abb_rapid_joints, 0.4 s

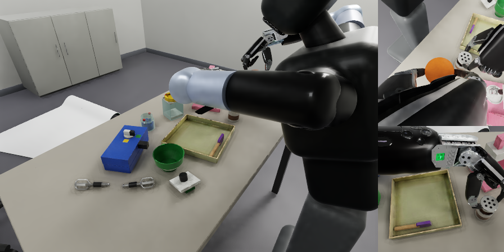R joints -66 -103 56 -110 -31 -12 36, 258 -244 174, -38 59 -71, 84 55 1, 49, tips 1 12 146, -9 77 134, -10 40 76, -28 43 76, -45 48 72. L joints -103 11 -82 -59 13 -7 -34, 285 -143 77, -47 -18 -86, 33 -94 2, 43, tips -21 10 142, -11 67 129, 0 49 79, 16 48 69, 34 54 70. Camera -32 591 496, 49 -67 -56, -81 -59 0
T_ROB_R: MoveAbsJ [-65.8,-103.0,56.1,-109.9,-31.0,-12.0,36.3], vmax, fine, tool0;
T_ROB_R: g_MoveTo 48.7;
T_ROB_R: Set_thumb [1.0,11.7,145.7];
T_ROB_R: Set_index [-8.6,77.0,134.2];
T_ROB_R: Set_middle [-10.3,40.2,75.7];
T_ROB_R: Set_ring [-28.0,43.4,75.8];
T_ROB_R: Set_little [-45.3,47.7,72.2];
T_ROB_L: MoveAbsJ [-103.2,10.7,-82.0,-59.2,12.9,-6.8,-34.5], vmax, fine, tool0;
T_ROB_L: g_MoveTo 42.7;
T_ROB_L: Set_thumb [-20.6,10.0,141.7];
T_ROB_L: Set_index [-10.6,67.3,128.6];
T_ROB_L: Set_middle [0.4,49.0,79.2];
T_ROB_L: Set_ring [16.2,48.0,68.9];
T_ROB_L: Set_little [34.3,54.5,69.6];

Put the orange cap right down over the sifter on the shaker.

T_ROB_R: g_MoveTo 0.0;
T_ROB_R: Set_thumb [1.1,11.3,145.7];
T_ROB_R: Set_index [-8.6,77.1,134.3];
T_ROB_R: Set_ring [-27.9,43.4,75.8];
T_ROB_L: MoveAbsJ [-103.2,9.2,-82.6,-57.1,12.9,-7.3,-35.1], vmax, fine, tool0;
T_ROB_L: g_MoveTo 0.0;
T_ROB_L: Set_thumb [-20.6,9.8,141.8];
